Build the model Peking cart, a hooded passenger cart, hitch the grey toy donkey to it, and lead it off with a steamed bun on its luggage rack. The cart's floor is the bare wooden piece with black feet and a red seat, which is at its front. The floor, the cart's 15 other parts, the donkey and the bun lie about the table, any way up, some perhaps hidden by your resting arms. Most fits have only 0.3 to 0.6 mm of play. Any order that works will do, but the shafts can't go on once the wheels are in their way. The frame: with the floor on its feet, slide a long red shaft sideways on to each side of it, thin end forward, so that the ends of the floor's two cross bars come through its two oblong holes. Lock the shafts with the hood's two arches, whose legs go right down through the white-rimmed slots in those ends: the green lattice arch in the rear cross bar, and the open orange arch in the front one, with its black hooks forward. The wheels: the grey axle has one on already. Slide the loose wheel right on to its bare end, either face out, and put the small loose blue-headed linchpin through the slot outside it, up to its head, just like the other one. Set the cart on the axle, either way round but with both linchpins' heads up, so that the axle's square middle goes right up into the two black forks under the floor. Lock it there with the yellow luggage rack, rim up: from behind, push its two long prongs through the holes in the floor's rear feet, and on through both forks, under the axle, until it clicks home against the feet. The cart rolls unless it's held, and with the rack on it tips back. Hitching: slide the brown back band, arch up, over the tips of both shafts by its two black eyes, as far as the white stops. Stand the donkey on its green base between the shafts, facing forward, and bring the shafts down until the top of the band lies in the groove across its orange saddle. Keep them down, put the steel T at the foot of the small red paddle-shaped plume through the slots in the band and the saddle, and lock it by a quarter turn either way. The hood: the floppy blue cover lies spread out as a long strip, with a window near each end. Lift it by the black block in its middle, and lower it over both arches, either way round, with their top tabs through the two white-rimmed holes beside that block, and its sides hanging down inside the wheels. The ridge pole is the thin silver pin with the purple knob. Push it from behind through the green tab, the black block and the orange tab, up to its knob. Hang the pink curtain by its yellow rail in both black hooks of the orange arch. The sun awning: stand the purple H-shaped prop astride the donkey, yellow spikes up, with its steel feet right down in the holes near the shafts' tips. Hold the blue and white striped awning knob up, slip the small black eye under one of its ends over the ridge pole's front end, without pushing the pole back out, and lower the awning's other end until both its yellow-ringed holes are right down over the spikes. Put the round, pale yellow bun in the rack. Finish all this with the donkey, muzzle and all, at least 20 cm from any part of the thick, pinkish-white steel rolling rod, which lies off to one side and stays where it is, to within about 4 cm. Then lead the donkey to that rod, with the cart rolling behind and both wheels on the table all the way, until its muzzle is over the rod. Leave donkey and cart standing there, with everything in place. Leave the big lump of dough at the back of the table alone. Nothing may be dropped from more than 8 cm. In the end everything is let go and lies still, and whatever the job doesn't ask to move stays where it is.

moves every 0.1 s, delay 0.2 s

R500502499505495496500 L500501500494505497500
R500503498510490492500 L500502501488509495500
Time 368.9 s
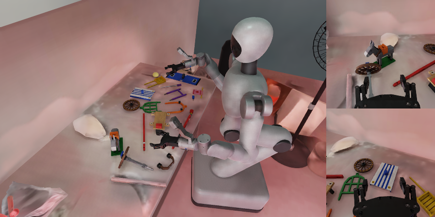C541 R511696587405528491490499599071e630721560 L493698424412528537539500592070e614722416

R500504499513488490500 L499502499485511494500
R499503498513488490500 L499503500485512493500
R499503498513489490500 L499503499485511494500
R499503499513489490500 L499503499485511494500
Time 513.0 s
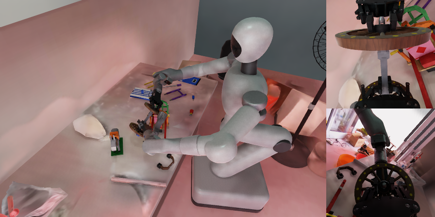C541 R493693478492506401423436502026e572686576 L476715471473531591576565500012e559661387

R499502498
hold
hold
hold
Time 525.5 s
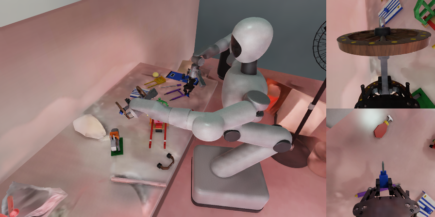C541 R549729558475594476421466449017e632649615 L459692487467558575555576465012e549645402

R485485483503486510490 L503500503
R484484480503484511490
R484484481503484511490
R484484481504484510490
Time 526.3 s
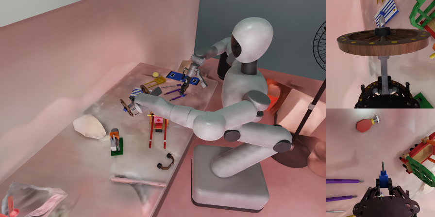C541 R537719545461588473460457419017e624658615 L462693490468559574553576462012e549644401

R484483480505485511490
R485483480506485512490
R484483481506486512490
R485484481506486511490
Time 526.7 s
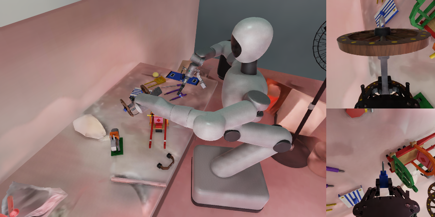C541 R530713538453584471485460409017e618663613 L462693490468559574553576462012e549644401

R485484481507486511490
R485484481507486511490
R485484481507486511490
R485484481508487511490
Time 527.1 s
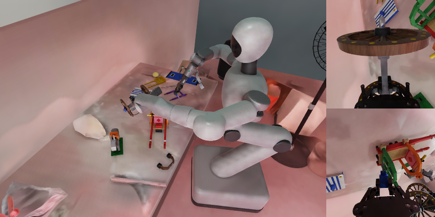C541 R524706530446579469510470405017e610668611 L462693490468559574553576462012e549644401

R485485481508487512490
R485485481508487512490
R486485481509488511490
R485484481509488511490
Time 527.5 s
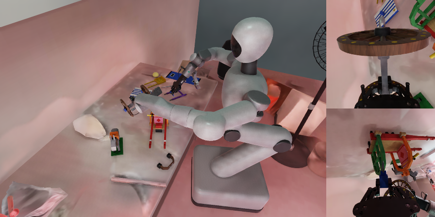C541 R517700523439573468531485406017e602671608 L462693490468559574553576462012e549643401

R485484481509488511490
R485485481509489511490
R485485481510489512490
R486485481510489512490
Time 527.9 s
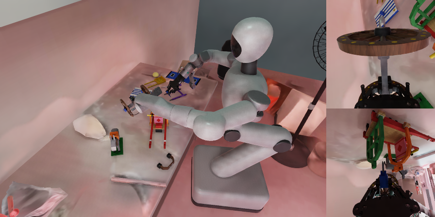C541 R511694516433567468547505412017e593672603 L462693490468559574553576462012e549643401

R486485481510489511490e481486493
R486485481511489511490e481479495
R484483483512490512490
R485484482512490512490
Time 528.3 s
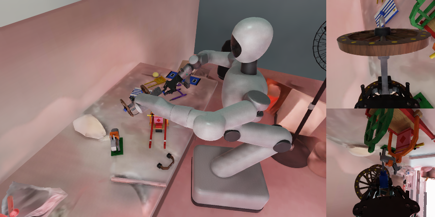C541 R504688509428560467558527423017e586670599 L462693490468559574553576462012e549643401

R486485481512490512490
R486486482512491511490e484469494
R486486482512492511490e485463494
R490488491508495508490
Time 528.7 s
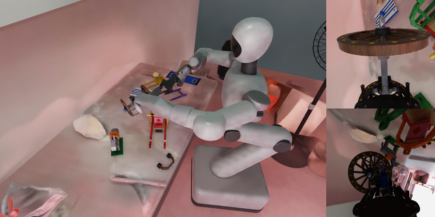C541 R498682501423554466561548438017e579664596 L462693490468559574553576462012e549643401

R493491491506495506490
R491492491507495507490
R491491490507496507490e492475494
R495495493505497504490e495475496
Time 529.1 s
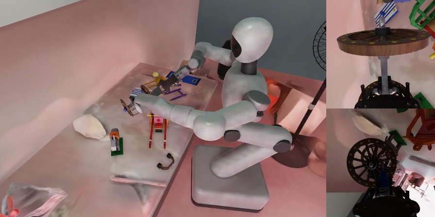C541 R494678498419548466559562449017e575654594 L462693490468559574553576462012e549643401

R494494496505498504490
R494495497505498504490
R495496496504497504490
R495497496504498504490
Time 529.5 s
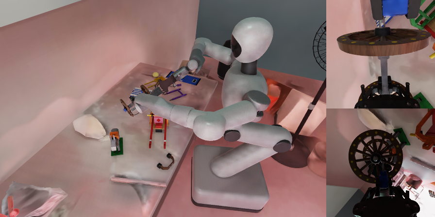C541 R491676495418546466557569455017e573647593 L462693490468559574553576462012e549643401

R496497497504498503490e499483496
R496497496504498503490e499481497
R495495498503498504490
R498497498
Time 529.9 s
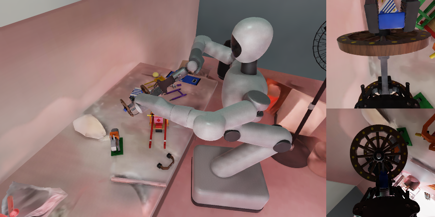C541 R489675494417544466555574461017e572644591 L462693490468559574553576462012e549643401

hold
hold
hold
R499501502
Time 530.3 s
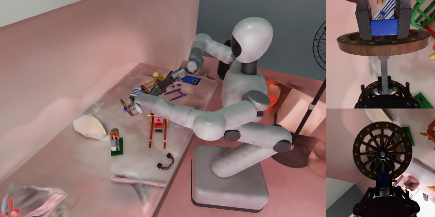C541 R489674493416543466554576463017e572642591 L462693490468559574553576462012e549643401

R499503503
R499503503
R499503503
R499502502
Re501495500
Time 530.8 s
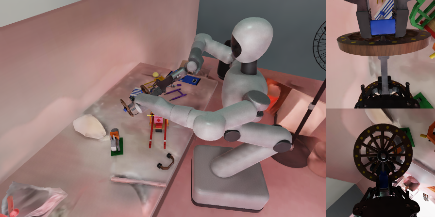C541 R488675494416542466554576463017e573641591 L462693490468559574553576462012e549643401

Re500495499
hold
hold
hold
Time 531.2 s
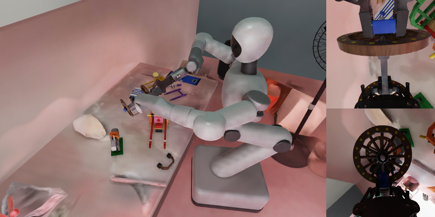C541 R488675495416543466554575463017e573640592 L462693490468559574553576462012e549643401

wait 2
R500501500
R499501501
R499502502
R499503503
R498504505
R498506506e504496503
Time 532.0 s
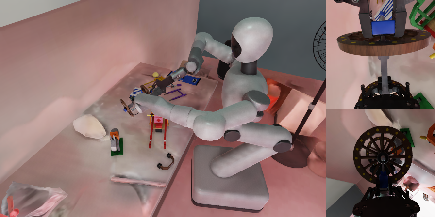C541 R488676495416542465554576463017e574640592 L462693490468559574553576462012e549643401

R498506507e504496503
R498504507
R498503505
R498504505
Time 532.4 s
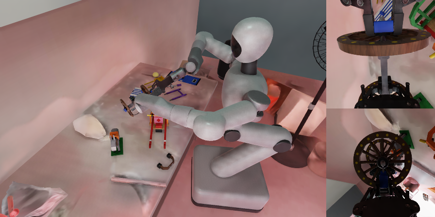C541 R487678497416542465554575463017e575640593 L462693490468559574553576462012e549643401

R498504506
R498504505
R498503504
R499502503
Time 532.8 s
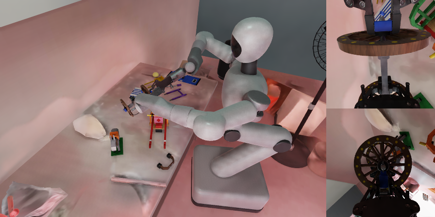C541 R487679498416542465554576463017e575640594 L462693490468559574553576462012e549643401

hold
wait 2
R500500501500500500514
R500500501500500500509
R500500501500500500507
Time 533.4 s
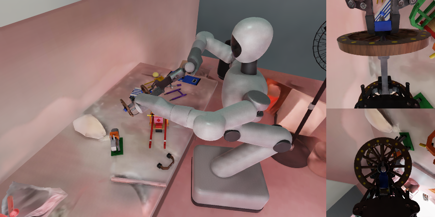C541 R486679499416542465554575463018e576640594 L462693490468559574553576462012e549643401

hold
hold
hold
R502500500
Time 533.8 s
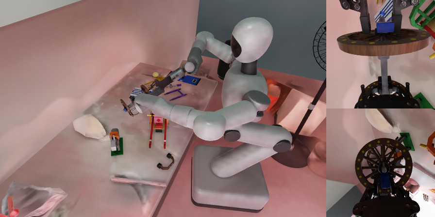C541 R486679499416542465554575462026e576640594 L462693490468559574553576462012e549643401

R504499500
R507497501
R508495503
R509493504
R510493504
R508494502
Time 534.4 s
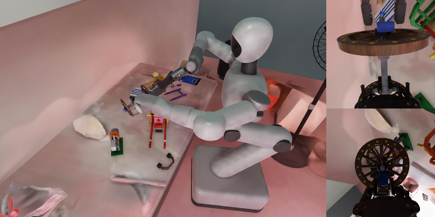C541 R489678501417543465554575463026e578640596 L462693490468559574553576462012e549643401

R507494502
R506495502
R506495502
R506495502
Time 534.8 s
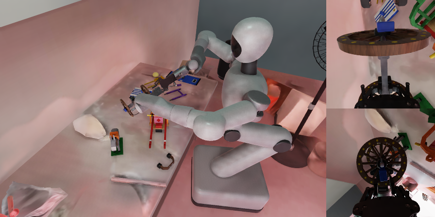C541 R492677502417543465554575463026e580639598 L462693490468559574553576462012e549643401

R505495502
R504495501
R503497500
R502498500
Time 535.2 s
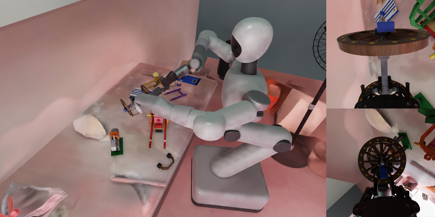C541 R494675503416543465554575463026e581639599 L462693490468559574553576462012e549643401

R500498500
hold
hold
hold
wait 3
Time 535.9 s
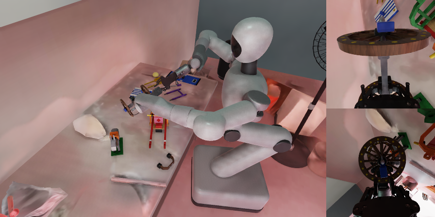C541 R495675503416542465554575463026e583639600 L462693490468559574553576462012e550643400

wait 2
R502494511 L511499489498498496490
R503487522 L522499479495496493490
R502483529 L527496475494496493490
R502489519 L519497486496498496490
R502489519 L520500488496497495490
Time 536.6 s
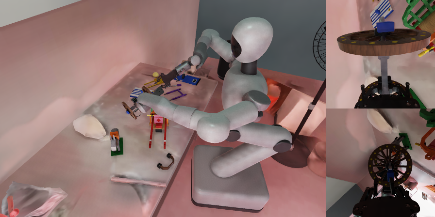C541 R496671509417543465554575463026e588638603 L468693483469566569561569461012e553641395

R504487523 L529504485494496492490
R502483530 L533504482493496491490
R502490518 L533505485493495491490e514499484
R500497507 L534508488492494491490e512501486
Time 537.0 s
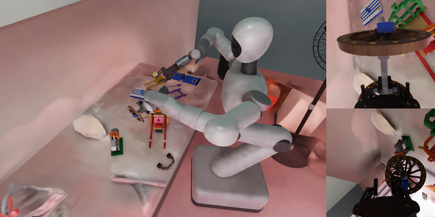C541 R497666518417543465554575463026e596637607 L478694477472574561569560460012e558638389

L533507492493495492490
L533509495493495493490
L534512496492494492490
L533513497492495492490
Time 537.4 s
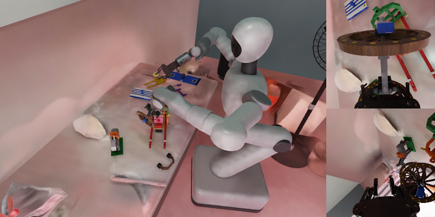C541 R497665520416542465554575463026e599637608 L491697472476583550580546461012e563637384

L532513500492495493490
L533516502492494493490
L533517504492495493490e496502503
L532518507492495493490e492503506
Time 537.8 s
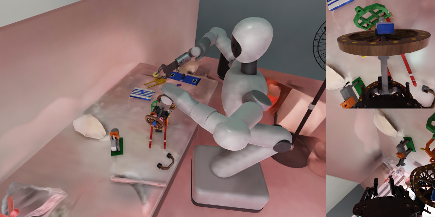C541 R497665520416542465554575463026e599637609 L503703471481591538588533465012e563635384

L533519510492494493490
L534521511492494493490
L521513508495498496490
L520514509495498497490
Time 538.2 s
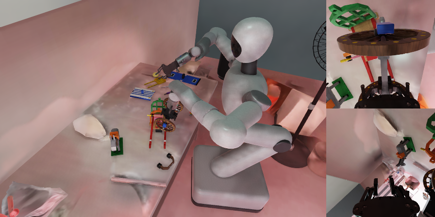C541 R497665520416542465554575463026e599637609 L515710473487596525594520472012e560636387

L524519511493495496490
L531523516492495494490
L520514511495497496490
L519515513495498497490
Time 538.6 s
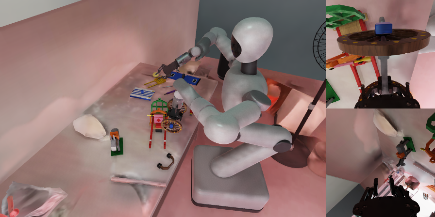C541 R497665520416542465554575463026e599637609 L524717477491598515597512477012e556637393

L521519516494496497490
L526522519494497496490
L518515513496498497490
L513513512497498497490e491490523
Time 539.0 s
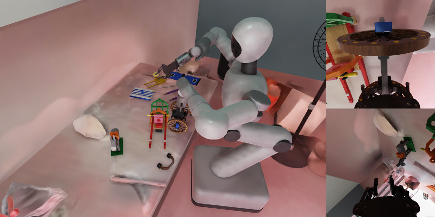C541 R497665520416542465554575463026e599637609 L532723482494600507598507482012e550639401

L509512511496498498490
L507510509496499500490
L507509507497499499490
L505508505497499500490
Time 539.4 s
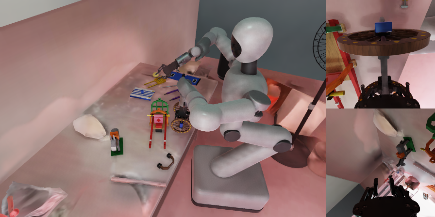C541 R497665520416542465554575463026e599637609 L537728487498600503599503485012e546638410

L504506505e498491514
L504505504498499500490
L503504503
L504505503499499499490
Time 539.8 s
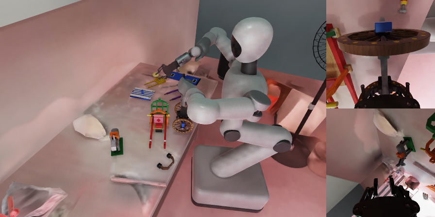C541 R497665520416542465554575463026e599637609 L538730489498600500599502487012e545635415

L505505504e500489513
L504505503e501485515
L499502500
L499501499
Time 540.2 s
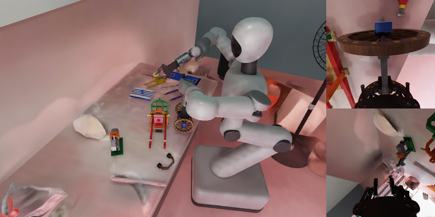C541 R497665520416542465554575463026e599637609 L540732491499600500599501488012e545634418

hold
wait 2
L500505500499500500490
L500509500
L501508499e501490510
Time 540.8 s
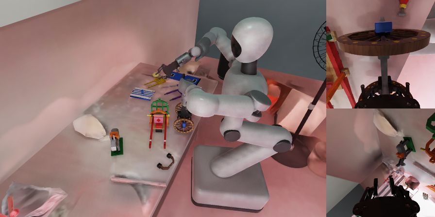C541 R497665520416542465554575463026e599637609 L540732491498600499599501488012e545631421

L502507499e503485511
L497505498
L499507499
L500505500e503488511
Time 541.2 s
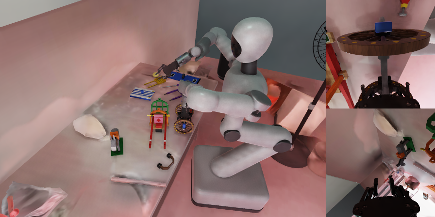C541 R497665520416542465554575463026e599637609 L540735490499600499599501488012e545628424

L501505499e504484514
L497503497
L499503498
L500503500e502493508
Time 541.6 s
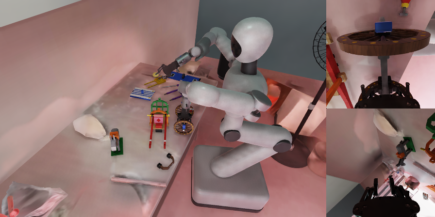C541 R497665520416542465554575463026e599637609 L540737490499600499599501488012e546625427

L500503500e502492508
L498501499
hold
hold
